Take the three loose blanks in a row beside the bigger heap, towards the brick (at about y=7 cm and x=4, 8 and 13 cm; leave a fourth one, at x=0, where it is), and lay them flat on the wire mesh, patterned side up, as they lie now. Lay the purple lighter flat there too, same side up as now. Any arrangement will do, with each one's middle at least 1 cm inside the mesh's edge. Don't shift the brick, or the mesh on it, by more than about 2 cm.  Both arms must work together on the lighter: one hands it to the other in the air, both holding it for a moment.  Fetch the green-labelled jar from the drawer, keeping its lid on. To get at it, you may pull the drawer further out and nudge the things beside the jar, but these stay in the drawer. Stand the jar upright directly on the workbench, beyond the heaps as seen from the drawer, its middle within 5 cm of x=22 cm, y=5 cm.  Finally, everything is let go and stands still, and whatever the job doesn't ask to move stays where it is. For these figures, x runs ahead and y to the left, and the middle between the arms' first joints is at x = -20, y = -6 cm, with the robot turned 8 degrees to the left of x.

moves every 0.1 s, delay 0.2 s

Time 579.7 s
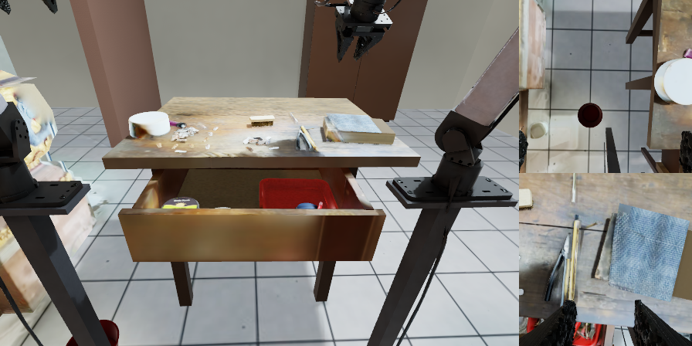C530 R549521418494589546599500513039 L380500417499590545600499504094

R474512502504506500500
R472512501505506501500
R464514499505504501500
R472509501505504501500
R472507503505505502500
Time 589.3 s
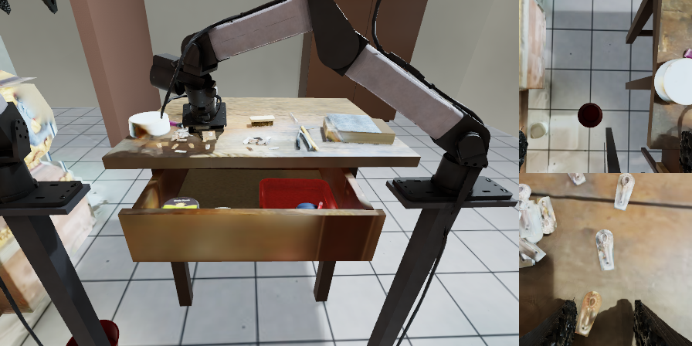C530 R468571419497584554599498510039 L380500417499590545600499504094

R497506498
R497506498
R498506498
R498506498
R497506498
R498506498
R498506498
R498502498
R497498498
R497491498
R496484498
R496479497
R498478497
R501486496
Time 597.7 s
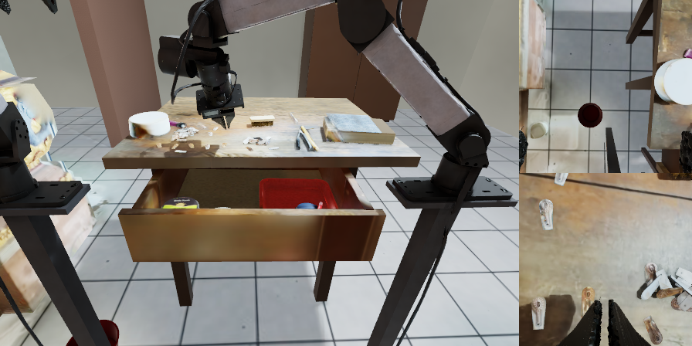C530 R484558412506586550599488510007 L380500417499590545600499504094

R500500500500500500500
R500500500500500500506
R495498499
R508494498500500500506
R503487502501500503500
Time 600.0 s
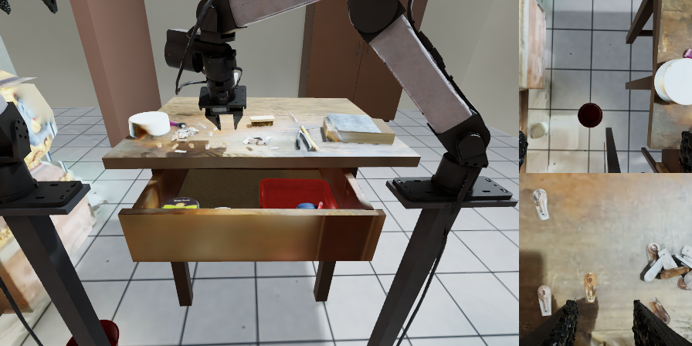C530 R481560409502591542600497502037 L380500417499590545600499504094

R493487495499501504500
R495487497500501504500
R498488497
R499488498
R499488498
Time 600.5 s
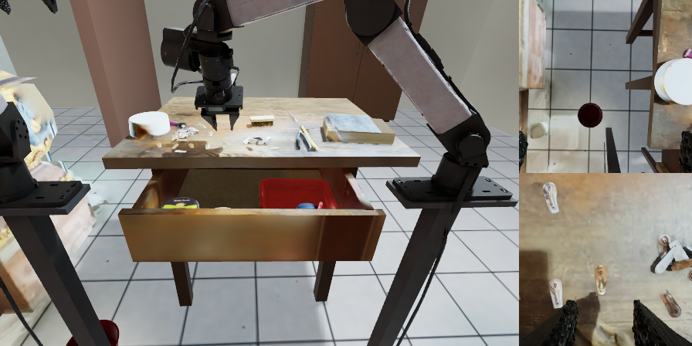C530 R480560407501591541600499501037 L380500417499590545600499504094

R499488498
R499488498
R499488498
R499488499
R499489499
R499489500
R499489500
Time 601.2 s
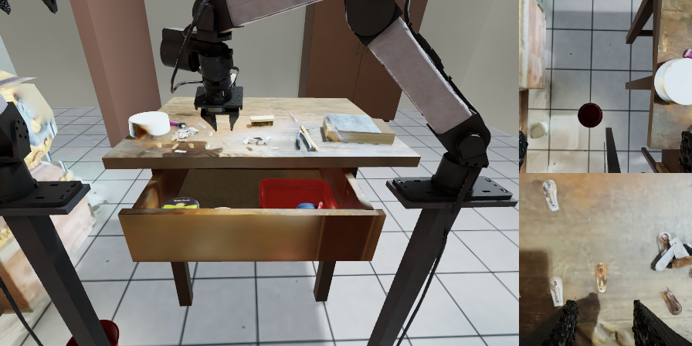C530 R480560407501591540600499500037 L380500417499590545600499504094

R499489500
R501493502
R502497504
R504503506
R504507509501500503500
R499505510501500505500
R495501510502499507500
R492498512502499508500
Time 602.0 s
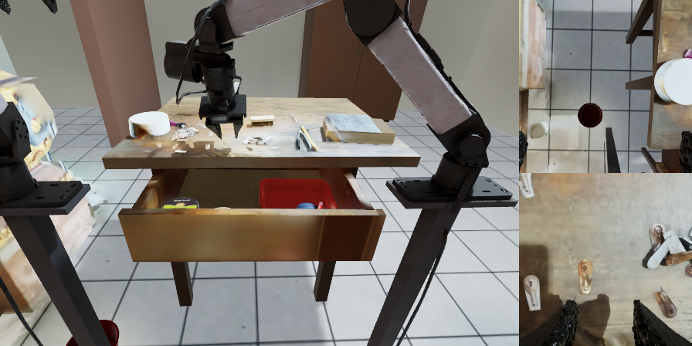C530 R483567406505592539600495500038 L380500417499590545600499504094

R493498512502499507500
R492494512502499507500
R493494512502499506500
R494496511501499505500
R496498511501499504500
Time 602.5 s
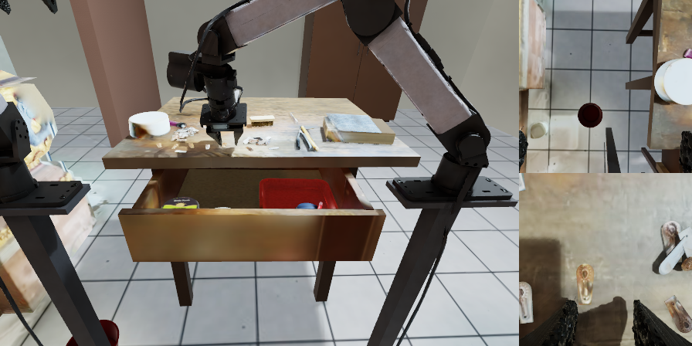C530 R482569407502592540600497500038 L380500417499590545600499504094

R497500511501499503500
R497502510501499503500
R498502509
R499502509
R499500509
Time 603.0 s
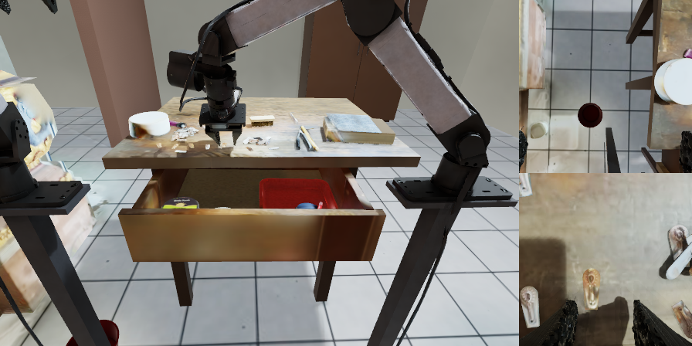C530 R481570407501592540600499500038 L380500417499590545600499504094

R499499509
R499499509
R499499509
R499499509
R499499509
R499499508
R499498505
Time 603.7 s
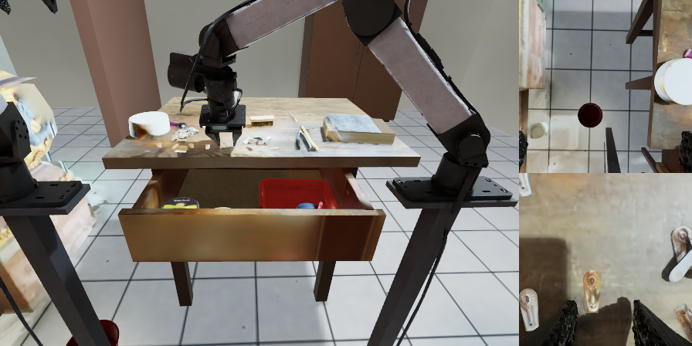C530 R481571408500592540600499501038 L380500417499590545600499504094

R498497501
R498497499
R499496499
R499496499
R499496499
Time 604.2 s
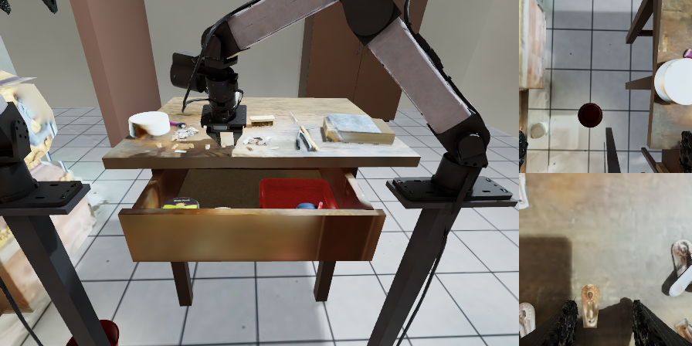C530 R482571410500592540600500501038 L380500417499590545600499504094

R499496499
R499496499
R499496499
R499496499
R498492500
R498488500
R497481500
R496473500
R495467501
R497465500
R499473499
R501481499
R501490499
R500497499
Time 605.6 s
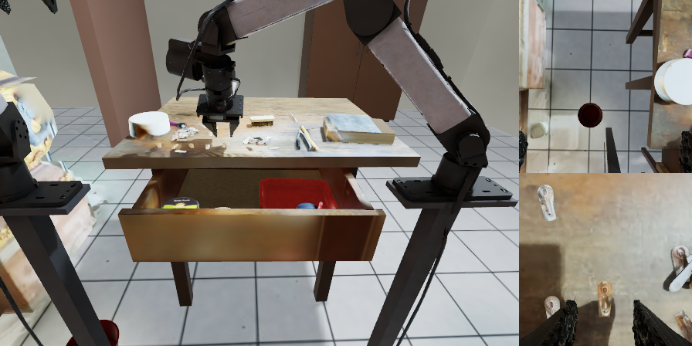C530 R479565410498592540600501501038 L380500417499590545600499504094

R499502499
R499506499
R499507499
R499510499
R497511499
R497512499
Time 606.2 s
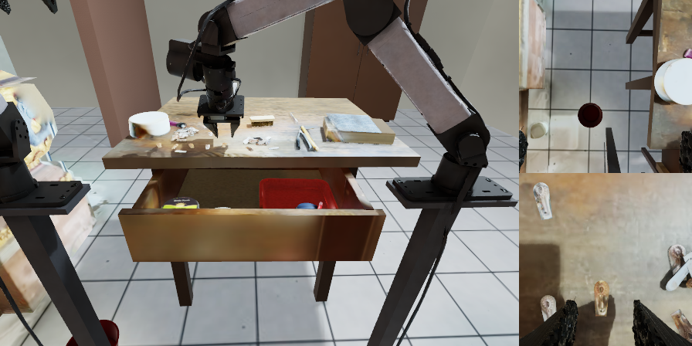C530 R480566410499592540600501501038 L380500417499590545600499504094

R498512499
R499514498
R499516498
R499515498
R499513498
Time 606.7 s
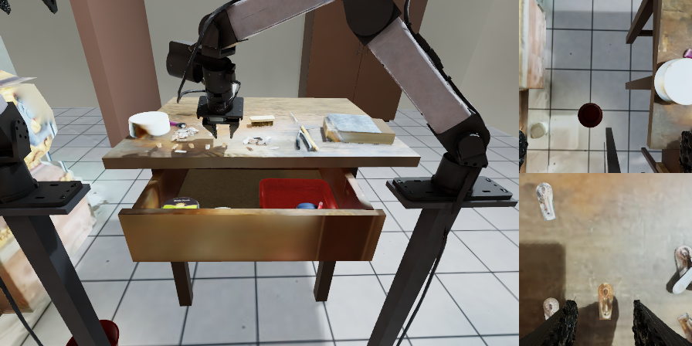C530 R479567410497591541600502501038 L380500417499590545600499504094

R500513498
R500513498
R500513498
R501513498
R501513498
R501513498
R501513498
R501513498
R501512498
R501510499
R500504500
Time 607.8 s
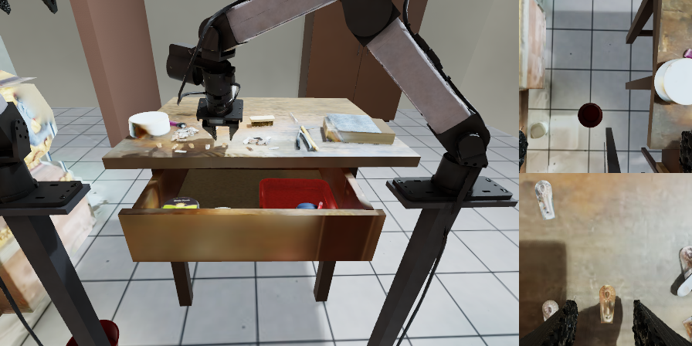C530 R479569410498591540600502501038 L380500417499590545600499504094

hold
hold
hold
R499500500
R499501500
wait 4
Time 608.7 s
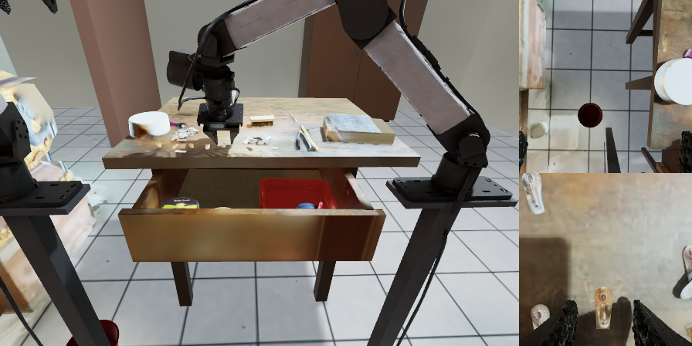C530 R479570410499592540600500501038 L380500417499590545600499504094

R499500500501501500495
R499499500501501500495
R499499501501501500492
R499497501501501501492
R499496501501501501492
R499496501501501501492
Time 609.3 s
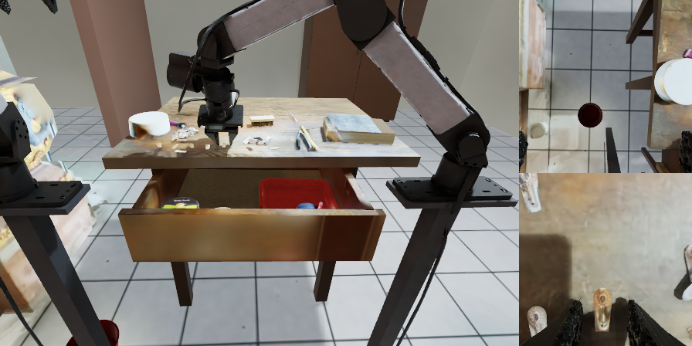C530 R479571410500592540600500501028 L380500417499590545600499504094

R499496501501501501492
R499496501501501501492
R499496501501501501492
R500497501501501501493
R499496501501501501495
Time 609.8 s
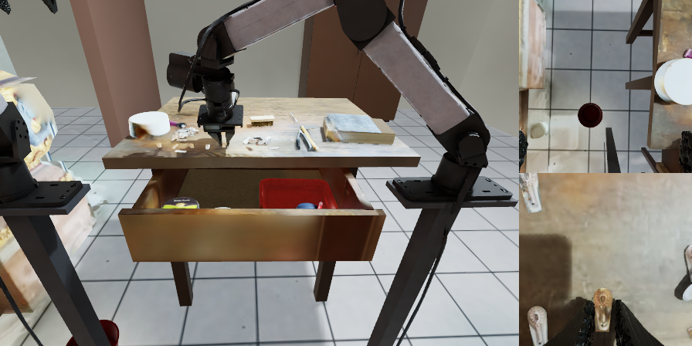C530 R479571410500592540600500501013 L380500417499590545600499504094

R499497501501501501495
R500497501501501500495
R500497501501501500495
R500497501501501501495
R499496501501501501506
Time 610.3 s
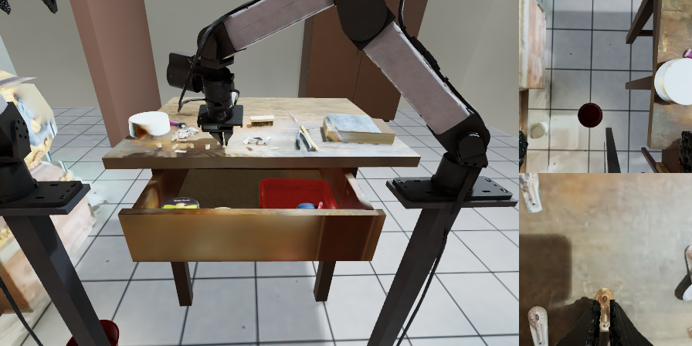C530 R479571410500592540600500501009 L380500417499590545600499504094

R499497501
R500497501
R500497501
R500497501
R500497501
R500497501
R500496501
R500497501
R500497501
R500497501
R500497501
R500497501
R500488500
R500479500
R499460497
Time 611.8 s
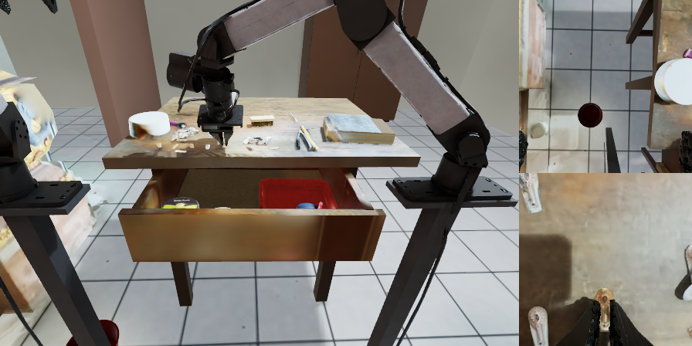C530 R479571410499592540600501500009 L380500417499590545600499504094

R500444494
R509437491
R518437488
R536451493500499496500
R545458501
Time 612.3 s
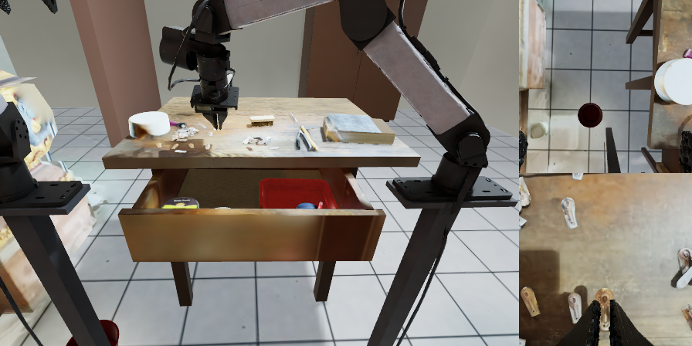C530 R477558410498592540600502500009 L380500417499590545600499504094

R545466505
R543475511
R540483517502498502500
R541487518501498503500
R539485518502497504500
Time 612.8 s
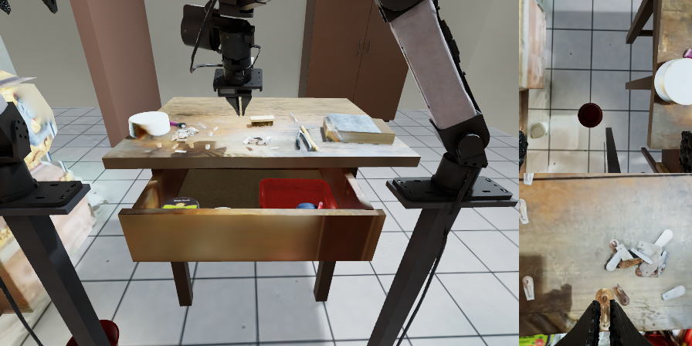C530 R495551410503592539600497499009 L380500417499590545600499504094

R536483518502497506500
R535484517502496506500
R535485516501496506500
R535487515501495505500
R535488514501495505500
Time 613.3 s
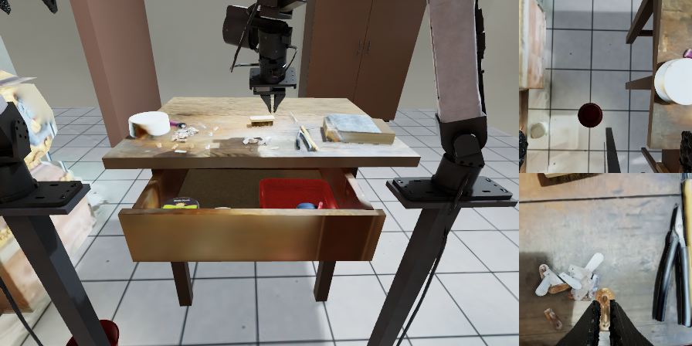C530 R513550416504592539600497497009 L380500417499590545600499504094

R536489514501495505500
R536489514501495505500
R536490515501495504500
R536490514501494504500
R536491514501494504500
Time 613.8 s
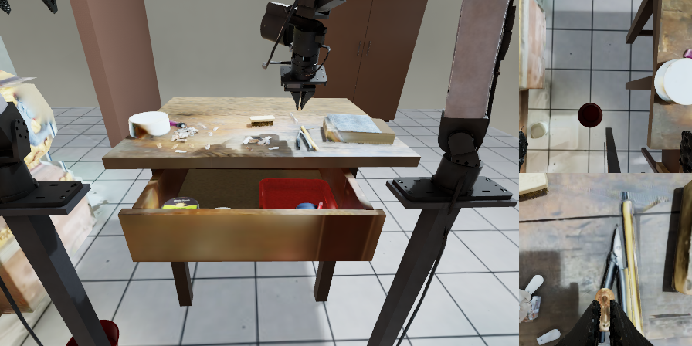C530 R531550422504592539600497496009 L380500417499590545600499504094

R536491513502494504500
R535491514502494504500
R534492514502493504500
R534492514502493504500
R534493514502493504500
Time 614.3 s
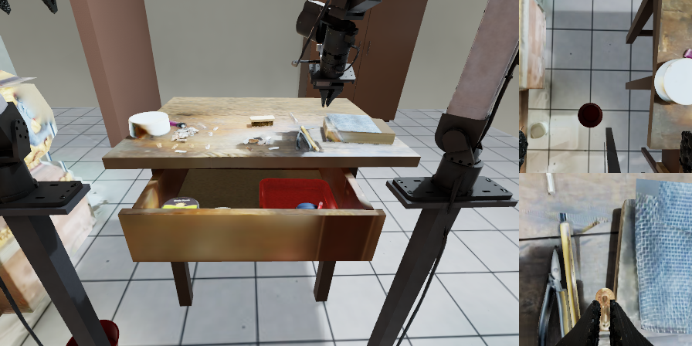C530 R548550428504592538600498495009 L380500417499590545600499504094

R534492514503492504500
R534493514503492504500
R533493514503492504500
R532493514503492504500
R525493513504491504500
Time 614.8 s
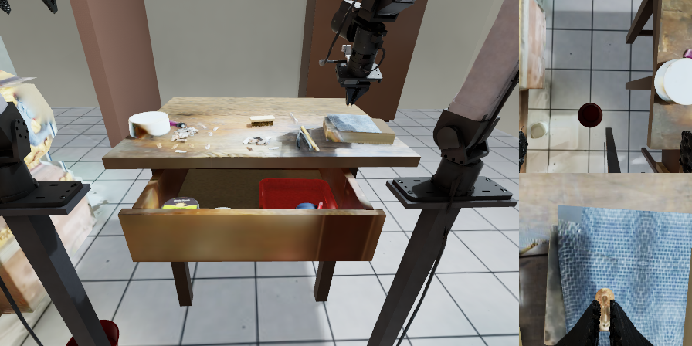C530 R567551434504593536600498494009 L380500417499590545600499504094

R519498511504491504500
R514502509505491504500
R507501507505492504500
R500503506505493504500
R494503506506494504500
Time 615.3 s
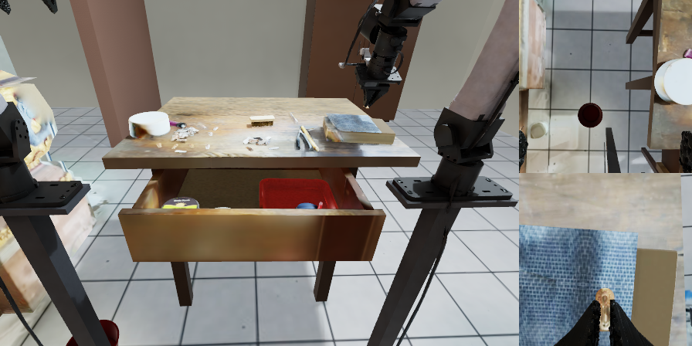C530 R578554437503594535600499495009 L380500417499590545600499504094

R493505505505495503500
R494502505505496503500
R494501506505496503500
R495503505504496503500
R495506503503496503500
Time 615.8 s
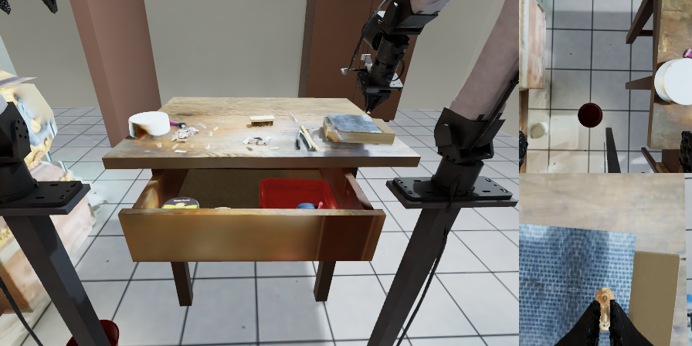C530 R578556437501593537600500497009 L380500417499590545600499504094

R495505503503496503500
R494505503503496503500
R495506504502496503500
R495505504502496502500
R495503503502496502500
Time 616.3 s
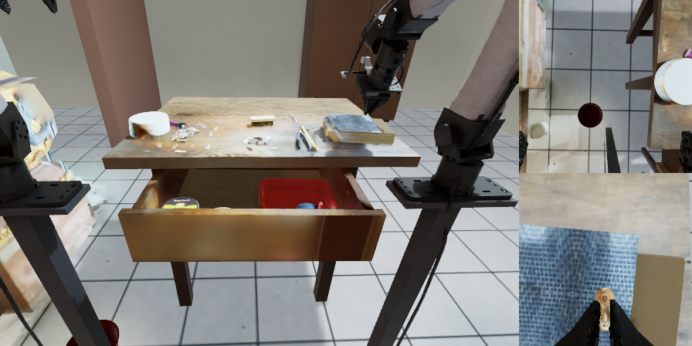C530 R578559437501592538600500497009 L380500417499590545600499504094

R495501502502496502518
R495500502502496502518
R495500502502496502511
R495500502502496502500
R495500502502496502500
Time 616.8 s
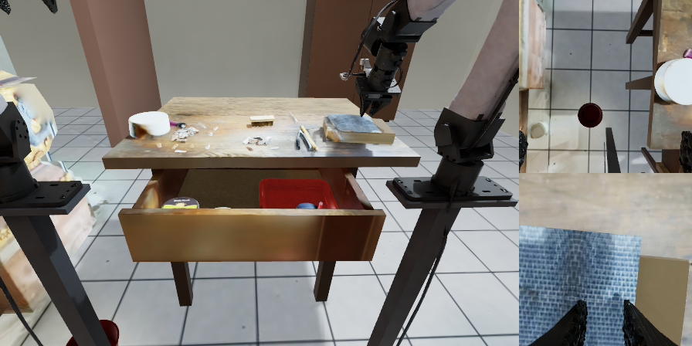C530 R578559438501592538600500498026 L380500417499590545600499504094

R496500502502496502500
R496500501502496502500
R496499501502497502500
R496498502502498502500
R496498502502498502500
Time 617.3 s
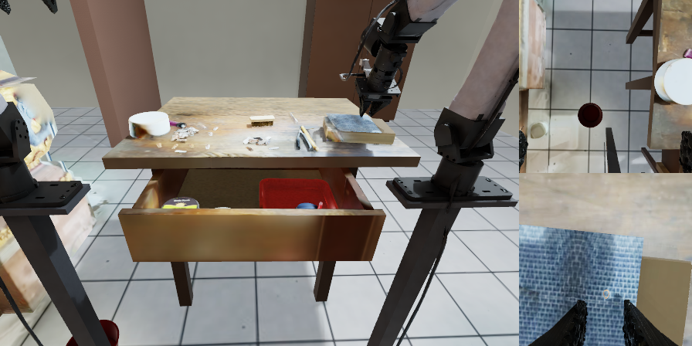C530 R578560438500592538600500499026 L380500417499590545600499504094

R496498502502498502500
R496498501501498502500
R497498501501498502500
R497498501501498502500
R496498501501498502500
R496498501501498502500
R496498501501498502500
R496498501501498502500
R496498501501498502500
R497498501501498502500
R498498501
R499498501
R500498501
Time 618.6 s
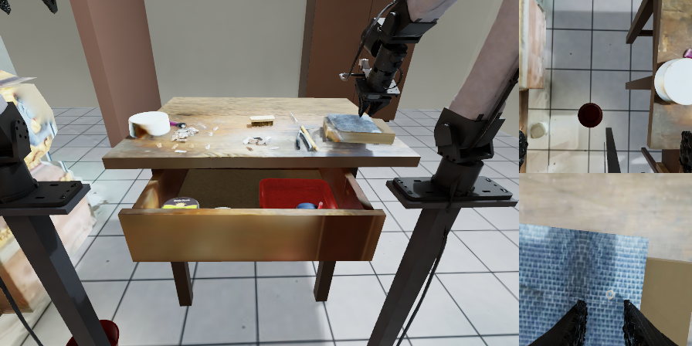C530 R577560438498592539600502500026 L380500417499590545600499504094

R500498501
R500498501
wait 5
R501487498
R500475496501499500500
R490465492501497500512
R479458490501496500512
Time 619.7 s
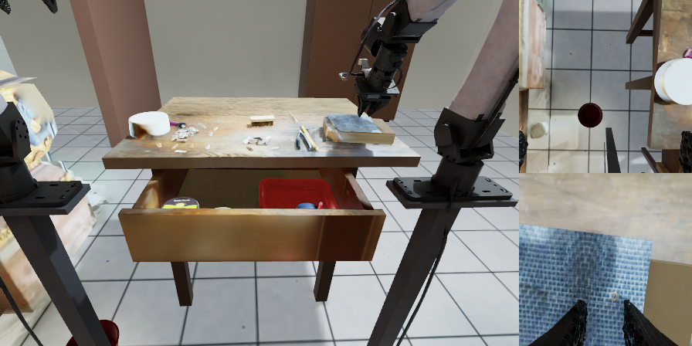C530 R577559438498592539600502501026 L380500417499590545600499504094

R467468489501496500507
R459481486499497500500
R460492486498500499500
R462495489499502498500
R462497493500503497500
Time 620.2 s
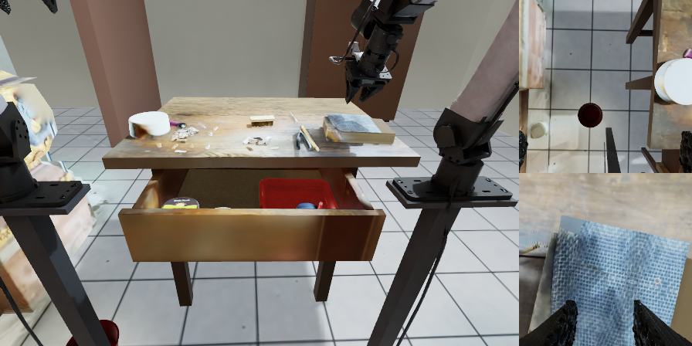C530 R563549434491591541599505512038 L380500417499590545600499504094

R462500494499504497500
R477499498500505497500
R477498499500505497500
R473497498501505497500
R461498496501503497500
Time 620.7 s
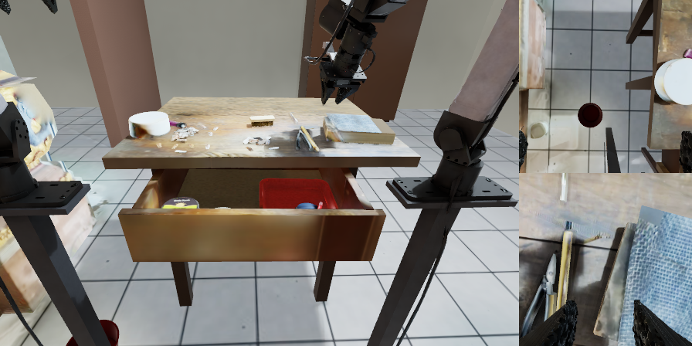C530 R549549431489591540599505515038 L380500417499590545600499504094

R472498496501503497500
R475499497501504497500
R473499498501504496500
R463500496501503496500
R472500496501502496500
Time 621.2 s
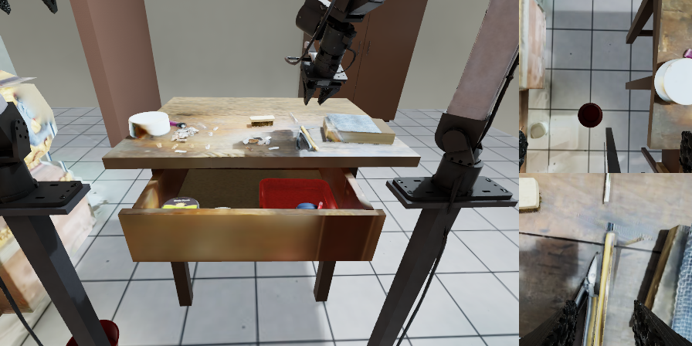C530 R534549429488591541598505517038 L380500417499590545600499504094

R475500496501503496500
R473500496501503496500
R463501495501502496500
R473502495501502496500
R475502495501503496500
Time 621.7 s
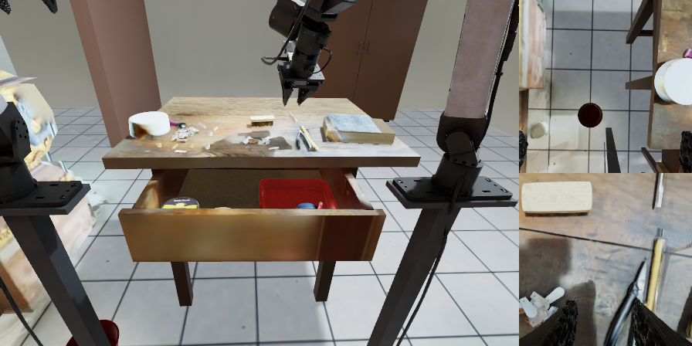C530 R518549427486590541598506521038 L380500417499590545600499504094

R474502496502503495500
R464502494502502495500
R474503494502502495500
R476504494501502495500
R475504495501503495500
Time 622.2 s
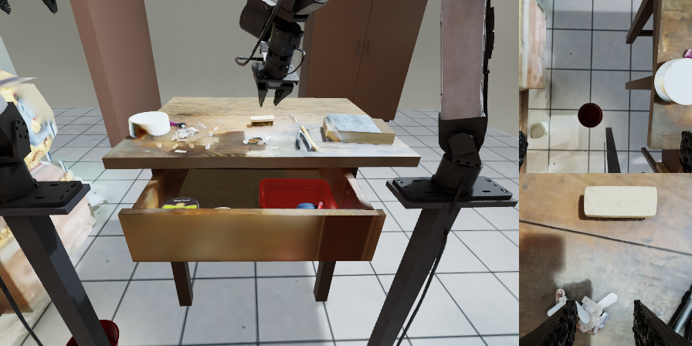C530 R503550425484590541597506524038 L380500417499590545600499504094

R465503495502502495500
R475505493502502495500
R477506492502502494500
R475506493502502494500
R467506495502501494500
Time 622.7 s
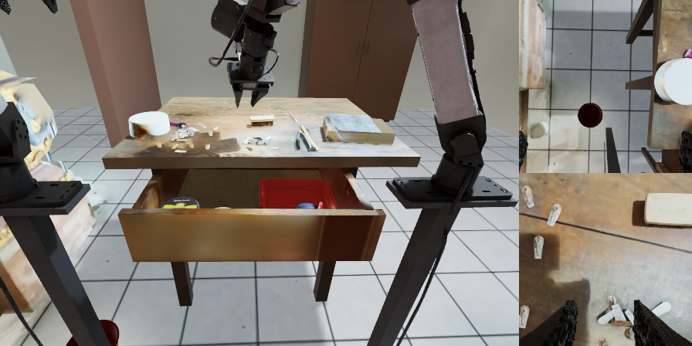C530 R491550422483590541596506526038 L380500417499590545600499504094

R467510495502501494500
R474513496501501493500
R484514498501502493500
R490514501501503492500
R494514502501503492500
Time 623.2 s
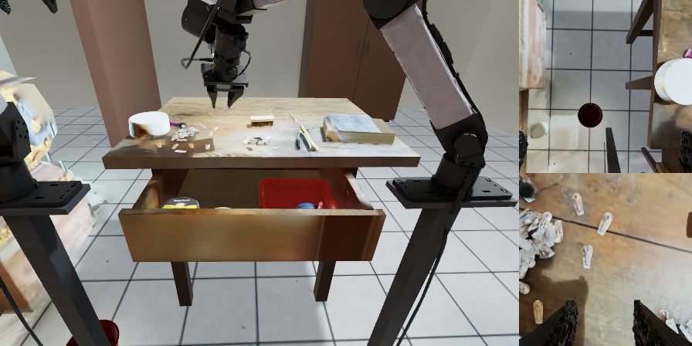C530 R475551422480589541595508529038 L380500417499590545600499504094

R494514502502503493500
R500514500502503493500
R502514500501503493500
R501513501501502494500
R499513502502502494500
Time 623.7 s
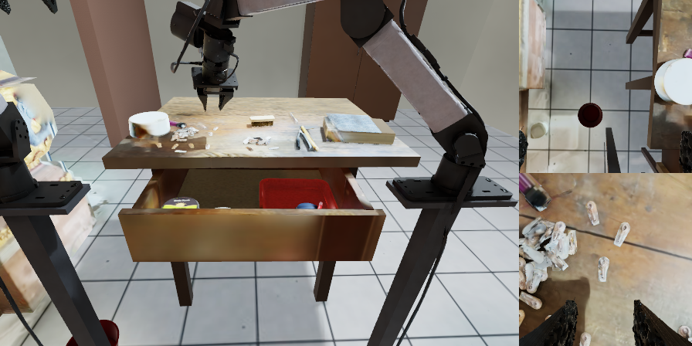C530 R471553424482589541596506529038 L380500417499590545600499504094

R501513501502502494500
R501514502501502494500
R502514503501502493500
R502513503502502494500
R505513501501502493500
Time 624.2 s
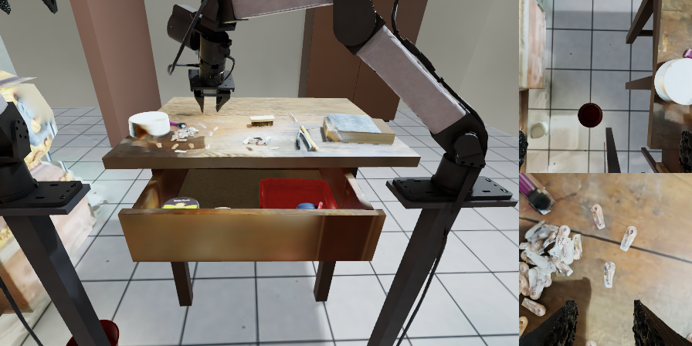C530 R468554425481589541595507529038 L380500417499590545600499504094

R508512500501502493500
R508512501501502493500
R508511500501502494500
R507511500502502494500
R507511500502502494500
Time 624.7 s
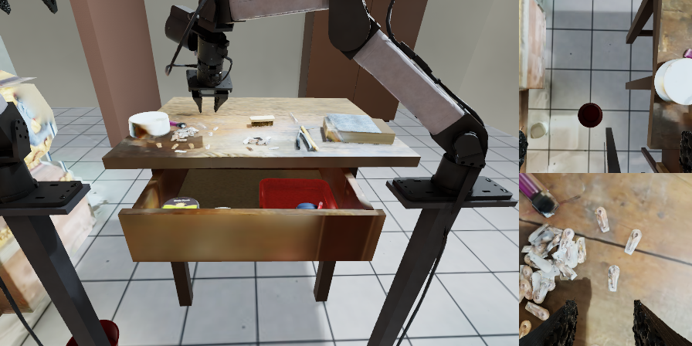C530 R467554425481589541596507529038 L380500417499590545600499504094

R507511500502502494500
R508511501502502494500
R508511501502502494500
R508511501502502494500
R508512501501503494500
R507512500501503494500
R507511500501502494500
R506510500501502494500
R505508500501502495500
R505507500501502496500
R505507500501502496500
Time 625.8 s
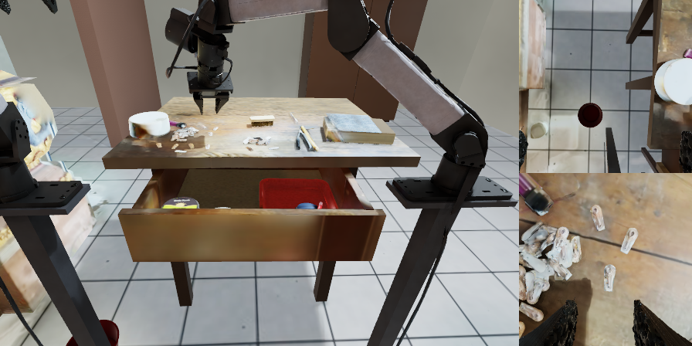C530 R468555425483590541596505529038 L380500417499590545600499504094

R505507500501502496500
R505507500501502496500
R505507500501502496500
R505506500501502496500
R504506500501502497500
R502505499
R501502499
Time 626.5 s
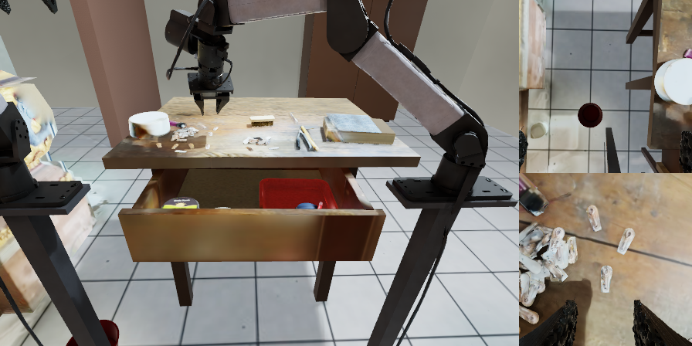C530 R469556426485590542596503528038 L380500417499590545600499504094

R501502499
R501502499
R500502499
R500502499
R500502499
R500502499
R500502499
R500502499
R500502499
R500502498
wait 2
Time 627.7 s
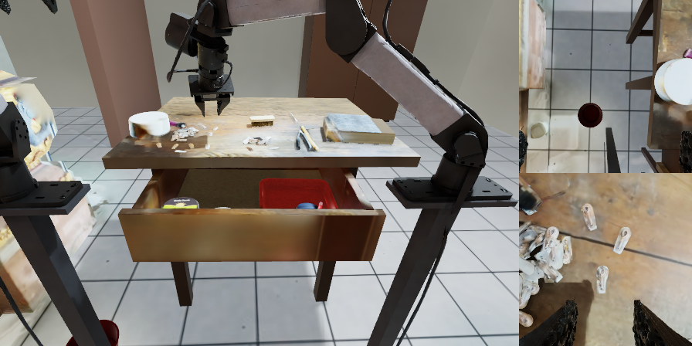C530 R469557426486589542596502527038 L380500417499590545600499504094

R500505500
R499510501
R498516503
R498523505
R497526506
R497526507
R495522507
R495519506
